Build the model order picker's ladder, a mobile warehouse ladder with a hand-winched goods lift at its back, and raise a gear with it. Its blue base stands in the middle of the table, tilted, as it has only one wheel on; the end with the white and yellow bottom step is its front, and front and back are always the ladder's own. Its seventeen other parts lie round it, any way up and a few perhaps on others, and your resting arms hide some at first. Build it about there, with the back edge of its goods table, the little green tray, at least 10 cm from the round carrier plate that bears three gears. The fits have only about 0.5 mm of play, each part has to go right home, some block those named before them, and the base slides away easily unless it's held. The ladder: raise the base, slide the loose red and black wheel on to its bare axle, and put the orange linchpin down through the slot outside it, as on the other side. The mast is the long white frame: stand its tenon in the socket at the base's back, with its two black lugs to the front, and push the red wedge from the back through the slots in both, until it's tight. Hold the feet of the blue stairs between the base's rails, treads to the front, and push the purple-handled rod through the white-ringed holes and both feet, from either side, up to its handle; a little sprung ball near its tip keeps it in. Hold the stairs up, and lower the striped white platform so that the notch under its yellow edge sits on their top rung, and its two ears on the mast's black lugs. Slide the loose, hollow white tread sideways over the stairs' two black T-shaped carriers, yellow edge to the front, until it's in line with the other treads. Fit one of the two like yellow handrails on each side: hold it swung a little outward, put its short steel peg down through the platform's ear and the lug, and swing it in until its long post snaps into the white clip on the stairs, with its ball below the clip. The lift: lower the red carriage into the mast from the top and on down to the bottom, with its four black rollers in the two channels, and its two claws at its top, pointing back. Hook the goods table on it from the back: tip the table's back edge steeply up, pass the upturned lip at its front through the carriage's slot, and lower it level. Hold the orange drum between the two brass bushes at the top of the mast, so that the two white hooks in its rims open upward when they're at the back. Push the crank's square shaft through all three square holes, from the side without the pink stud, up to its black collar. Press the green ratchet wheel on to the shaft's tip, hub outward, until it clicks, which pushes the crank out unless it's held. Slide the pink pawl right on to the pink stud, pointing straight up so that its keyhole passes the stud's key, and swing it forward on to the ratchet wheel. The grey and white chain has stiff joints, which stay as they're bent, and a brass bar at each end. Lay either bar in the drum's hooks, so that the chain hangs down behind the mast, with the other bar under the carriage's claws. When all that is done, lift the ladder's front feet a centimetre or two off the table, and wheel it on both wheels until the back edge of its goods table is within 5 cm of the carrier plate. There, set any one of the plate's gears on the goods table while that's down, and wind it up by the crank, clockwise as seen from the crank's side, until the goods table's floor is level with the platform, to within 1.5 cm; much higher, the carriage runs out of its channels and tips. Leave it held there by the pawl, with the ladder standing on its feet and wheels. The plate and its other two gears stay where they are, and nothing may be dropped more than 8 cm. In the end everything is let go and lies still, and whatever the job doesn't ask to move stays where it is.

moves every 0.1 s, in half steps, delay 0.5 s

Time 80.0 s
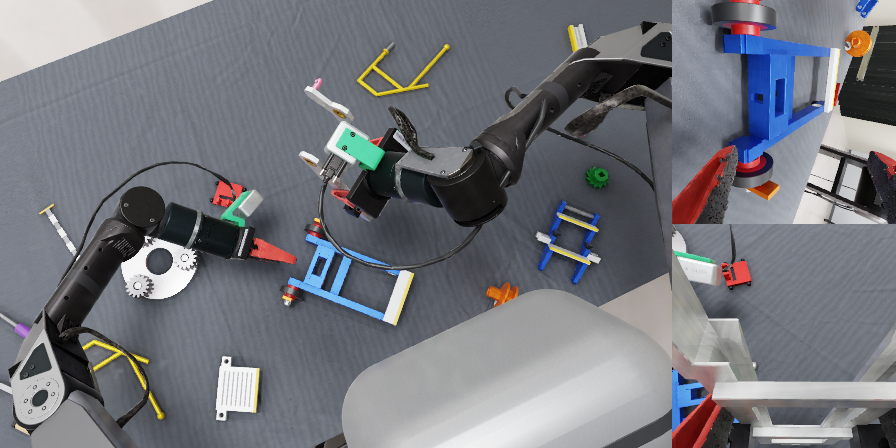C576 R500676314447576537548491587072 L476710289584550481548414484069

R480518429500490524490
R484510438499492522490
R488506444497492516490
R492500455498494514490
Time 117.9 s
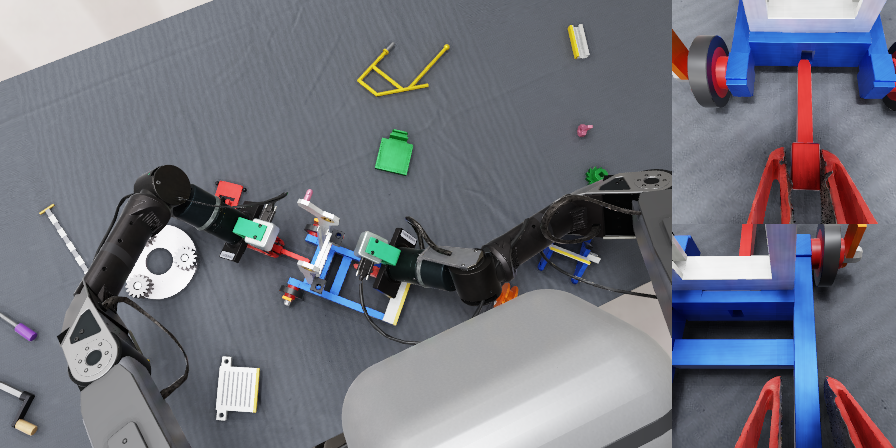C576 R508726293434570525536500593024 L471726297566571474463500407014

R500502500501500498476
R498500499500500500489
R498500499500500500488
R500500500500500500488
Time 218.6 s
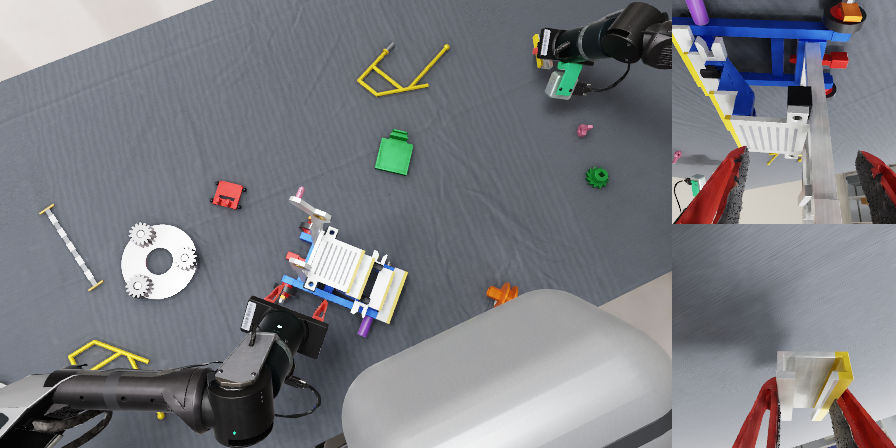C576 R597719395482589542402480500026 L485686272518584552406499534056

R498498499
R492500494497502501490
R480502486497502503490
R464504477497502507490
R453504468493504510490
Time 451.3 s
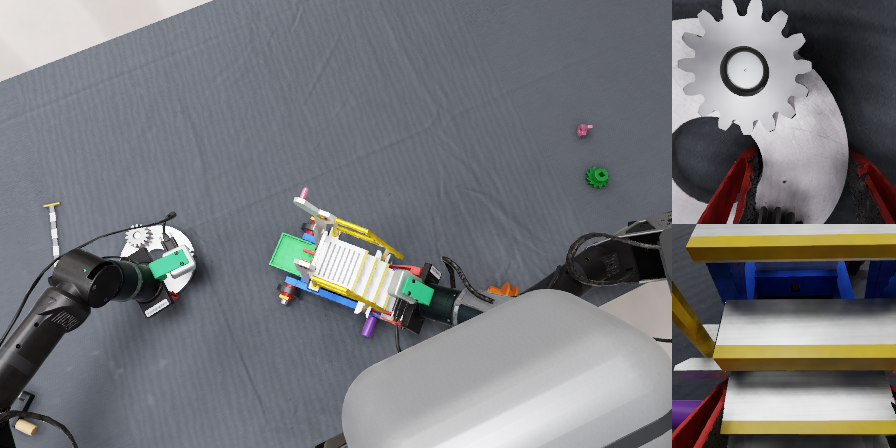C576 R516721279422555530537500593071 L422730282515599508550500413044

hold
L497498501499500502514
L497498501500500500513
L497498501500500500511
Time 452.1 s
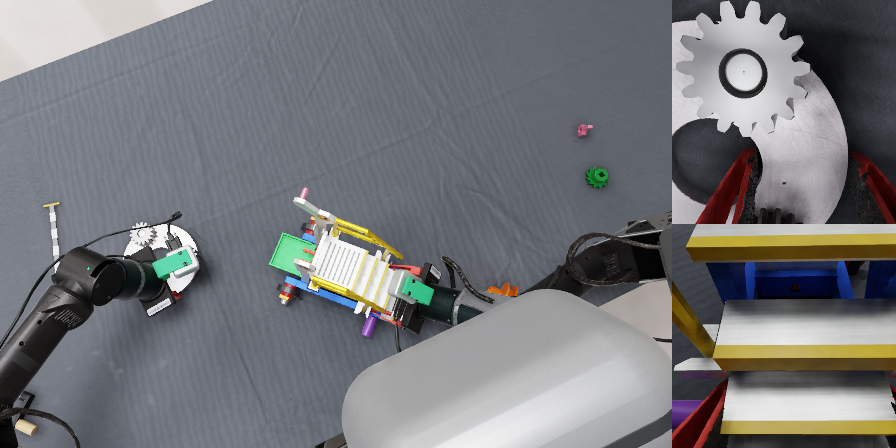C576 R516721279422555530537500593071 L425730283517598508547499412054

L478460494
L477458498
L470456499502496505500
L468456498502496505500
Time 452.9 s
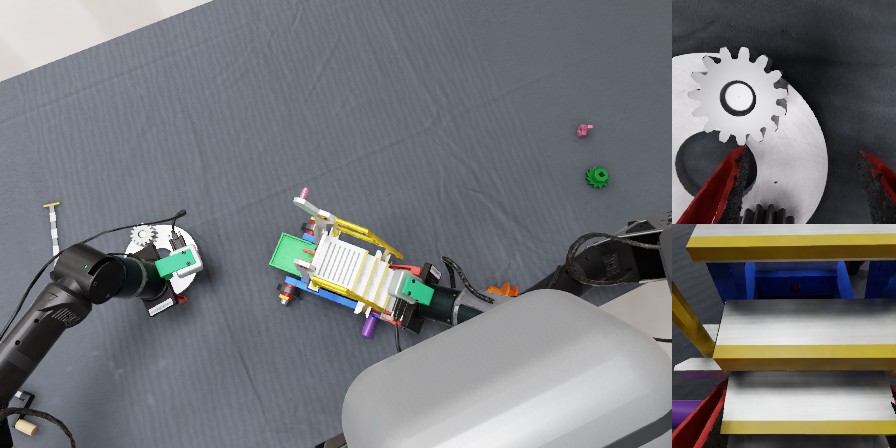C576 R516721279422555530537500593071 L426725281518598507545498411056

L473464501504498502500
L484468506506504496500
L495472511508508488500
L491476511507504490500
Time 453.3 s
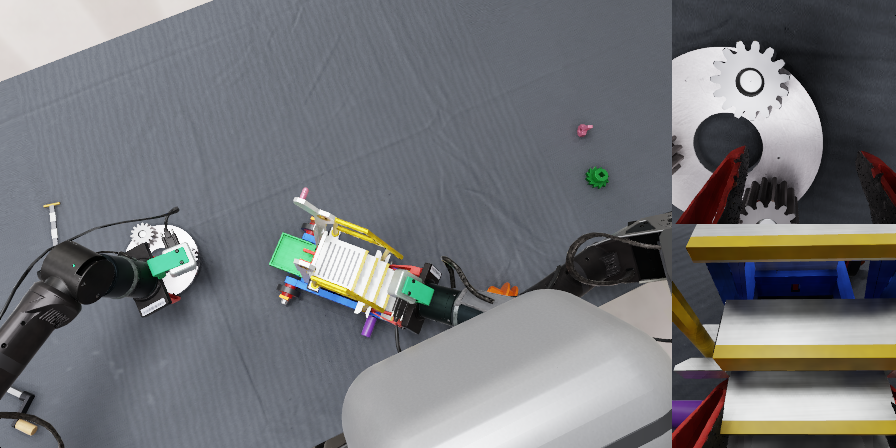C576 R516721279422555530537500593071 L425719281518598507545498411056

L490484513509502491490
L498490514509506489490
L500494513508506488494
L496496509504504491500
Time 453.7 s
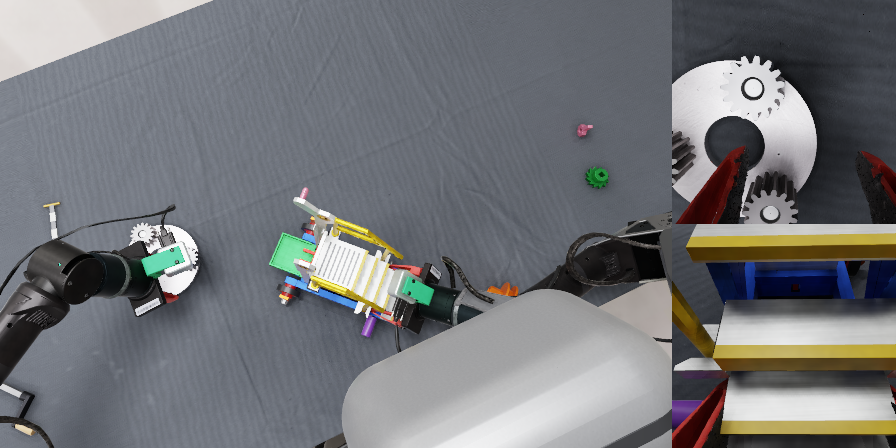C576 R516721279422555530537500593071 L427715282526596508539498408056

L498502508504504491488
L506502511506506487488
L508504512507506485493
L501504512505504489500
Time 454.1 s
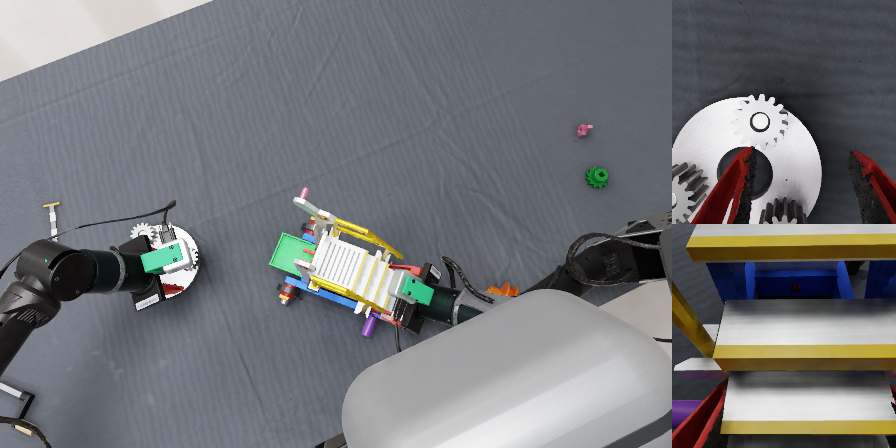C576 R516721279422555530537500593071 L430713285535593512534499406047

L500506509504504491488
L504506511505506489488
L508508512506508487493
L506508511505506489500
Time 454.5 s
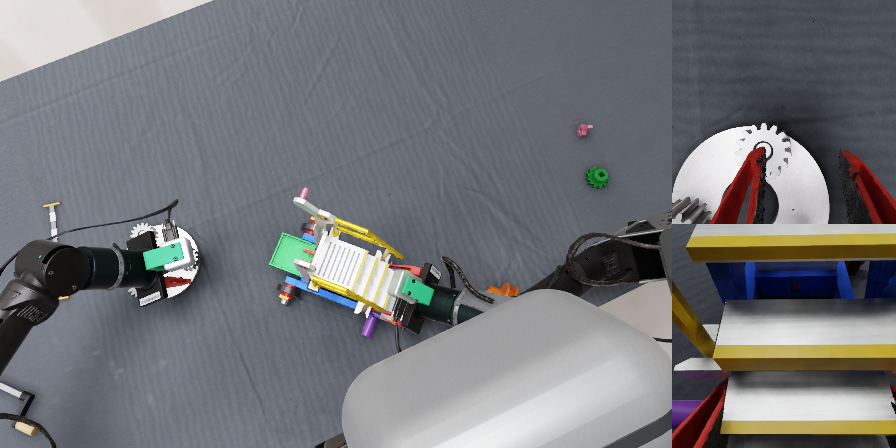C576 R516721279422555530537500593071 L434714287546588513527500404035

L506508511505504489488
L507508510505506489488
L508510510505506489493
L508510510505508489500
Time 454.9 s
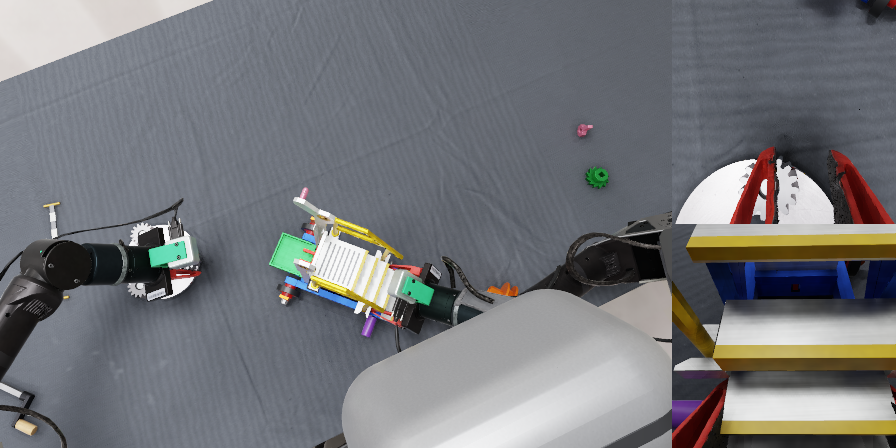C576 R516721279422555530537500593071 L438716289556582513521502402023

L509510509503508488489
L509510509503506488489
L511510509505506489500
L511510509505508489500
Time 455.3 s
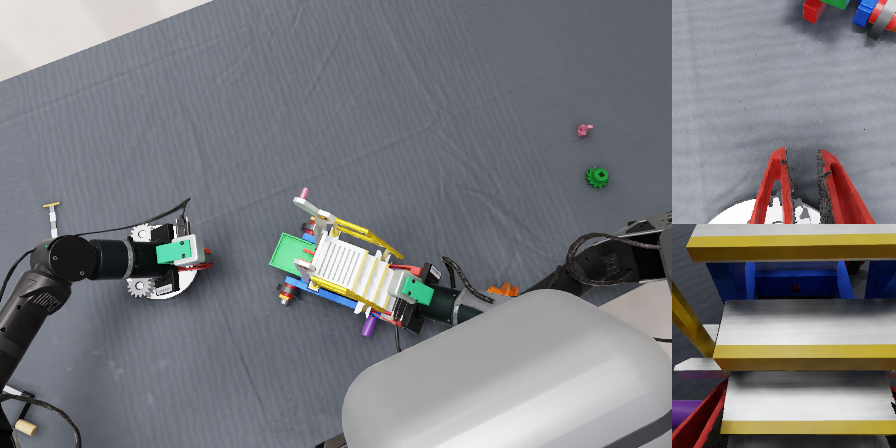C576 R516721279422555530537500593071 L443717291564576513515504401012

L502506505502504492500
L504508506502504492500
L506508505504506491500
L512510508504506491500
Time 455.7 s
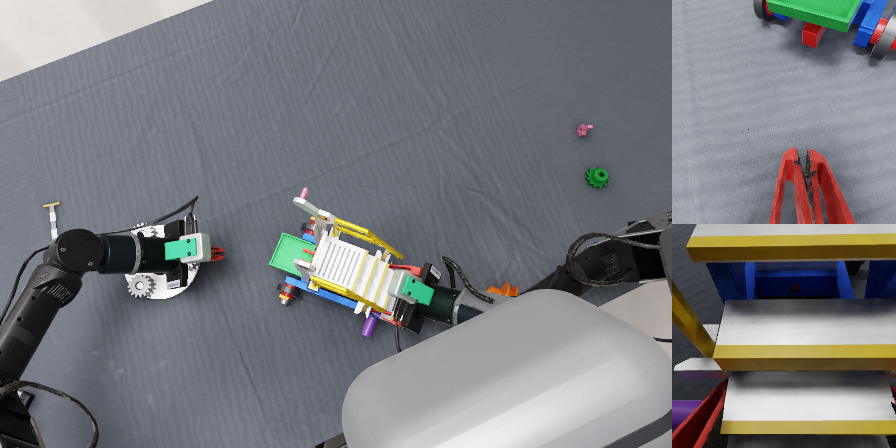C576 R516721279422555530537500593071 L448720294572568512509508401000

L515510507504508491500
L508506506502506492500
L509506504502506492500
L511506505503506493500
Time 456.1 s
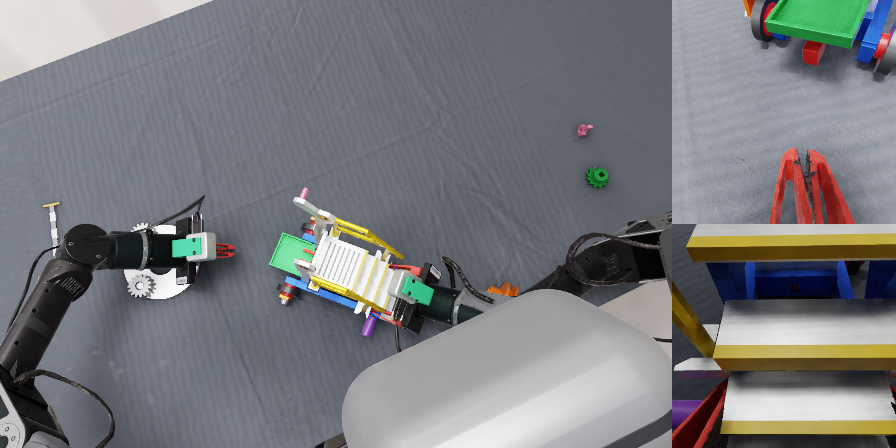C576 R516721279422555530537500593071 L452721295578561510505510401000

L512506503503504493500
L510506502503504493500
L506506501502504495500
L504504502502504496500
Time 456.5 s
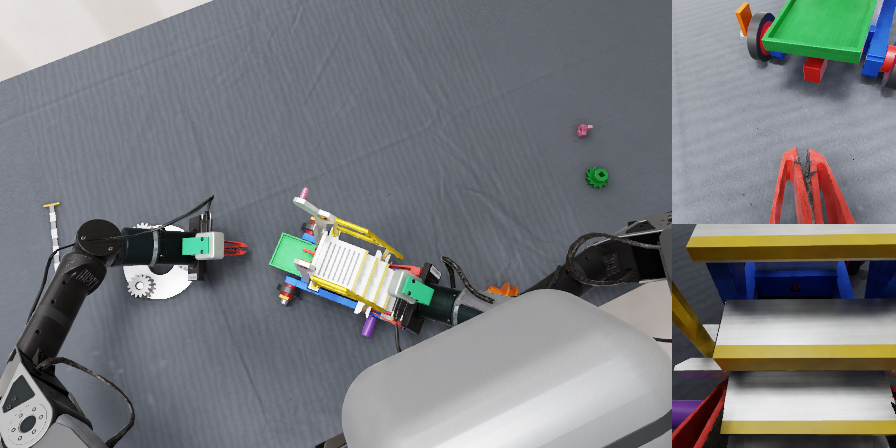C576 R516721279422555530537500593071 L457723297583555507500513401000

L501502503502504496500
L499500502
L498500499500502500500
L495500496
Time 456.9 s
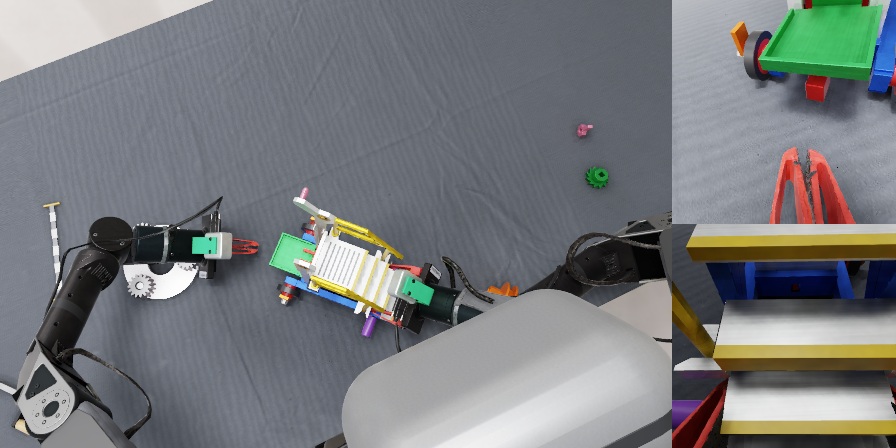C576 R516721279422555530537500593071 L462725297587549506497516401000

L495500498500500500500
L493498497500500500500
L493498497
L492498498502500501500
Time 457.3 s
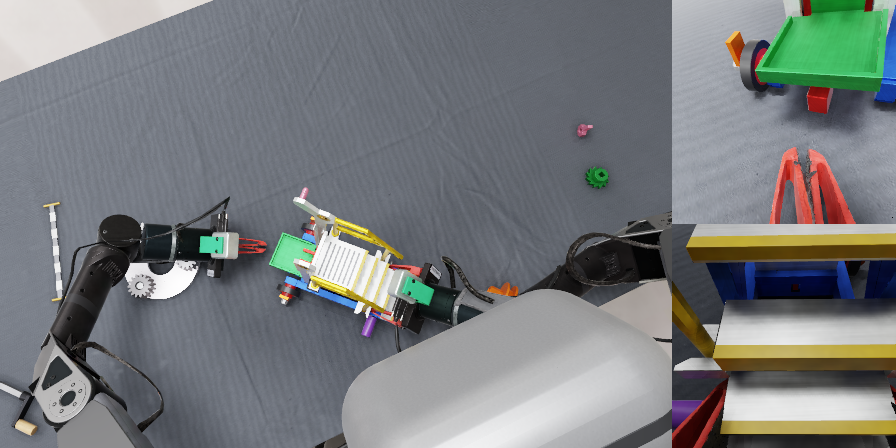C576 R516721279422555530537500593071 L465725298589546504495517402000

L492498498
L489500499
L490498498500500500500
L487498499
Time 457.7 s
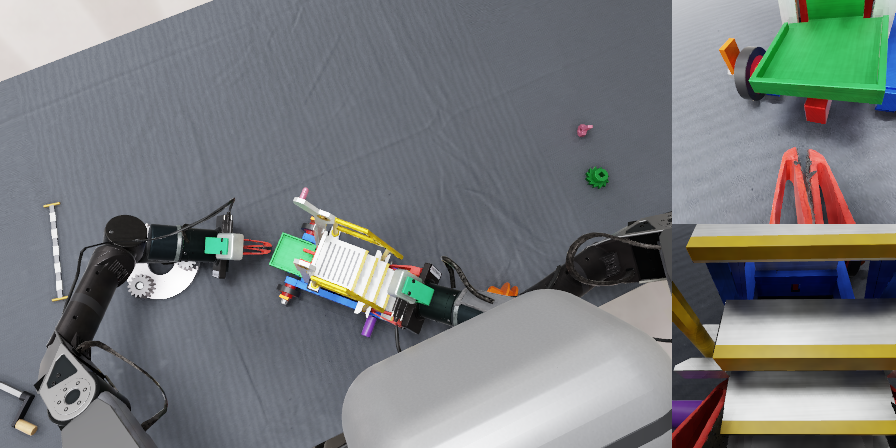C576 R516721279422555530537500593071 L467726297589545503494517402000

L487498499
L486498498
L486498498
L486500498501500503500
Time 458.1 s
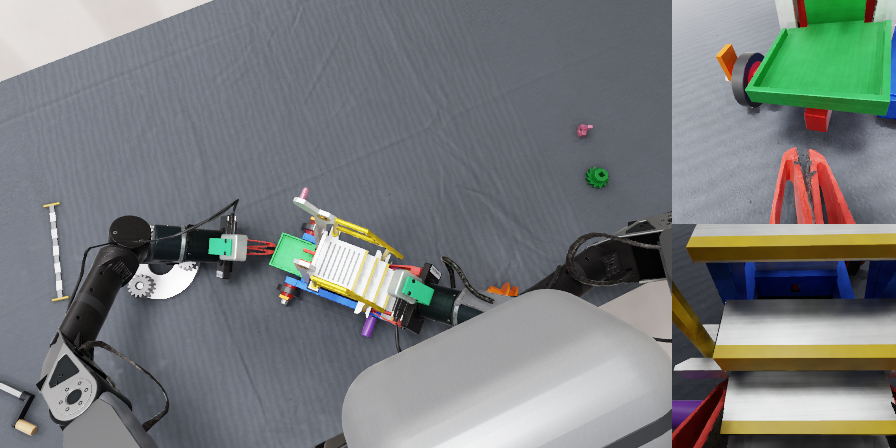C576 R516721279422555530537500593071 L469726297590544503494518402000

L486500498
L486500498
L487498499502500501500
L487498499
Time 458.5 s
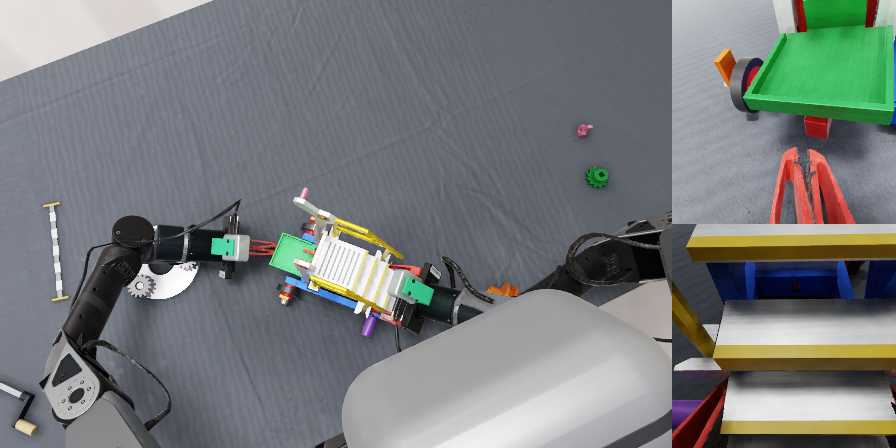C576 R516721279422555530537500593071 L470726297590543502494519402000

L489498499
L485498500
L483498499
L483498499
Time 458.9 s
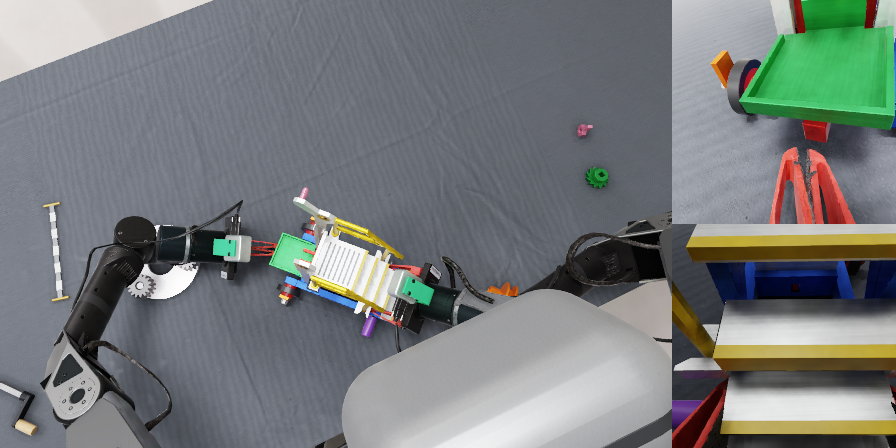C576 R516721279422555530537500593071 L471726297591542502493519402000

L483498499
L482498501
L487496500
L491498500
L491498500
L495498502
L497498503
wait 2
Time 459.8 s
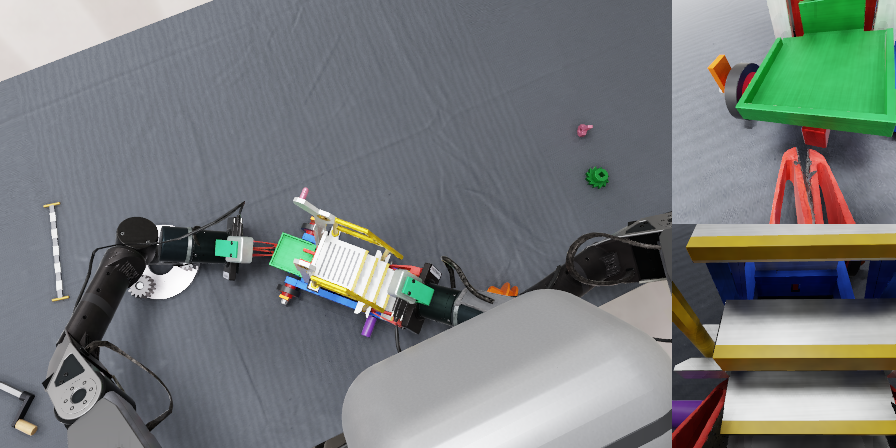C576 R516721279422555530537500593071 L471726296591542502493519402000

hold
hold
hold
L498500499
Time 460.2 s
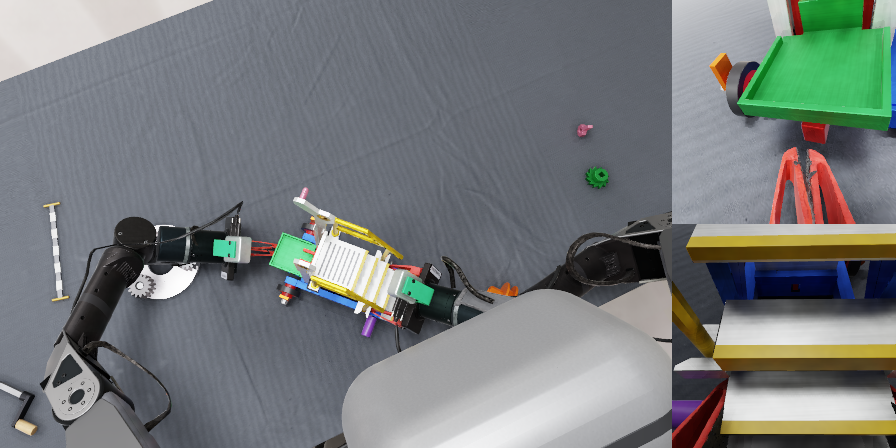C576 R516721279422555530537500593071 L470726297590542502493520402000

L502500495
L510500493498500499500
R497500501 L512500492
L513502491
L510502492
L509504491
R497500501 L510504492
R496500500 L510504492
L508504493
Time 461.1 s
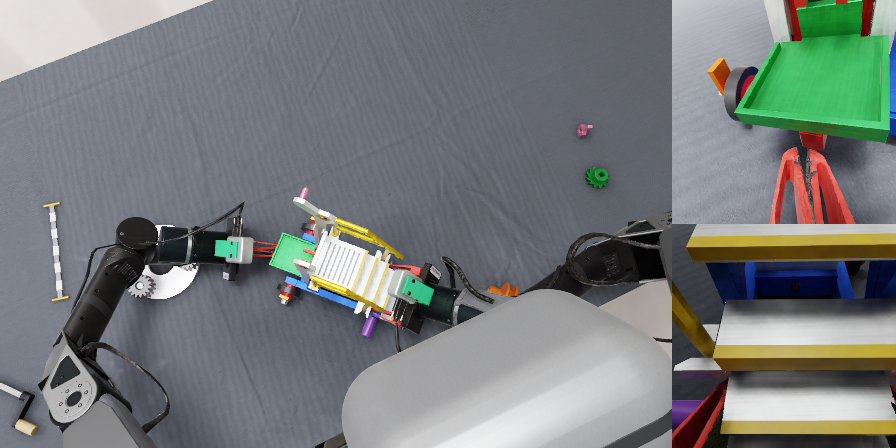C576 R516721279422555530537500593071 L472725296591542502493519402000

L508506493
L510506492
R497500501 L513506491
L512504492
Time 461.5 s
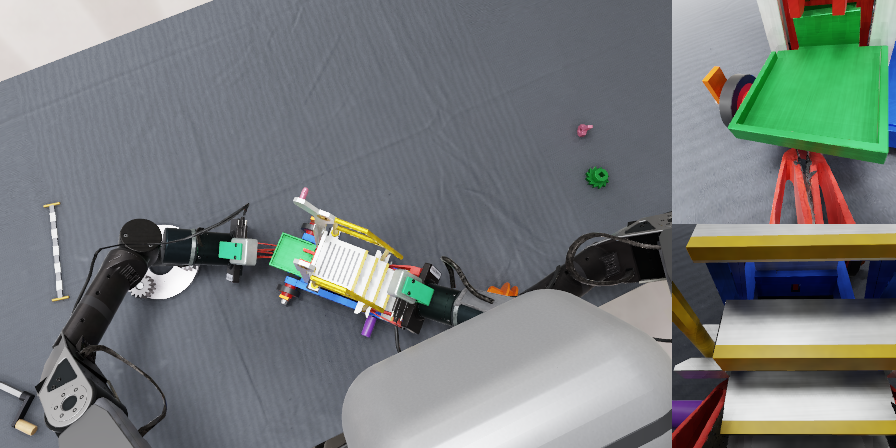C576 R516721279422555531537500593071 L473725295590543502493520402000

L510504492
L510504493
L510504492
L512504492
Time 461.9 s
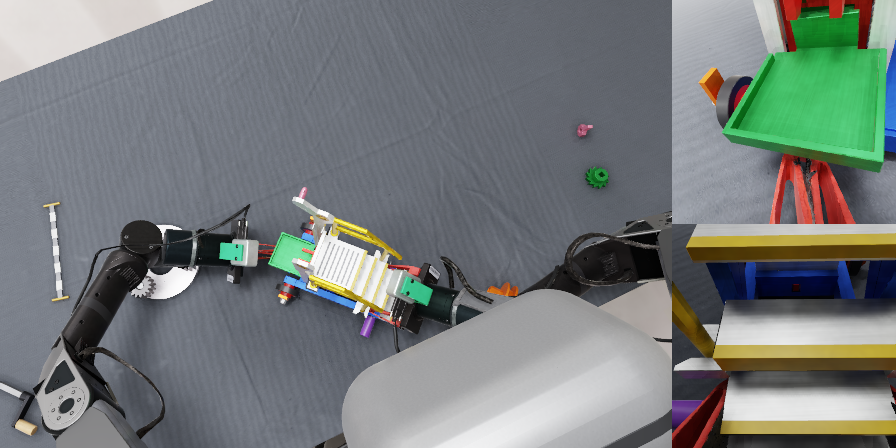C576 R516721279422555530537500593071 L473725295590543503494520402000

R499500502 L513504491
L512504492
R499500502 L512506492
L512506492
